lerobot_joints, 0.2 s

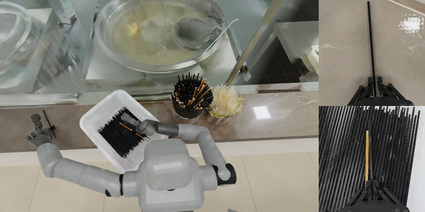R joints 52 1 -72 -96 104 61 -64, 352 199 47, 31 45 -84, 82 -57 0, 5. L joints 81 110 -27 -37 -126 25 -14, 424 793 13, 50 34 -80, 52 -85 -3, 10. Camera -27 30 1112, 45 -2 -89, -9 -100 -2
{"right_j1.pos": 52.1, "right_j2.pos": 0.7, "right_j3.pos": -72.0, "right_j4.pos": -95.7, "right_j5.pos": 104.3, "right_j6.pos": 61.4, "right_j7.pos": -64.4, "right_grip.pos": 6, "left_j1.pos": 80.7, "left_j2.pos": 109.8, "left_j3.pos": -26.8, "left_j4.pos": -36.9, "left_j5.pos": -125.5, "left_j6.pos": 25.2, "left_j7.pos": -14.2, "left_grip.pos": 13}

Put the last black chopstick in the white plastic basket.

{"right_j1.pos": 52.1, "right_j2.pos": 0.7, "right_j3.pos": -72.0, "right_j4.pos": -95.7, "right_j5.pos": 104.3, "right_j6.pos": 61.4, "right_j7.pos": -64.4, "right_grip.pos": 0, "left_j1.pos": 80.8, "left_j2.pos": 109.9, "left_j3.pos": -26.8, "left_j4.pos": -36.8, "left_j5.pos": -125.4, "left_j6.pos": 25.2, "left_j7.pos": -14.2, "left_grip.pos": 10}
